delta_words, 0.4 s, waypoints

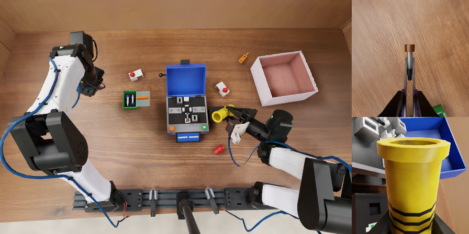R 194 693 243, -71 30 64, 19 -79 58, 34. L -311 671 331, -26 96 10, 37 0 93, 15. Camera 787, 0 95 31, 100 0 0

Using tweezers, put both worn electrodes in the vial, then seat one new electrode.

R right 0 tipaway 0 close 13 L left 64 down 36 away 7 tipnear 1 ccw 14 tipright 1 close 3
